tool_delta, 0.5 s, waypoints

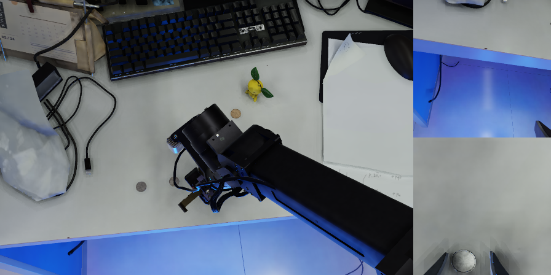R 14 722 243, -20 95 24, 74 -1 67, 30. L -242 704 29, 3 58 81, 97 -21 11, 88. Camera 736, 1 91 41, 100 -1 0

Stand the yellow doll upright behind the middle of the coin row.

R523574454493524515517
